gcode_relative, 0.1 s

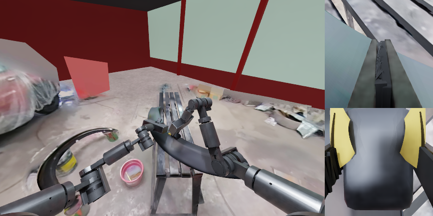R 621 -89 1025, 25 23 -94, 68 -74 0, 51. L 744 -2 1008, 75 -43 -50, -50 -87 0, 0. Base. Camera 53 -2 1592, 85 0 -53, 0 -100 -1

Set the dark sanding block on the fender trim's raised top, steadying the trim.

T1 G91 G1 X0.1 Y0.2 Z-0.8 A0.0 B0.0 C0.0 S43.6
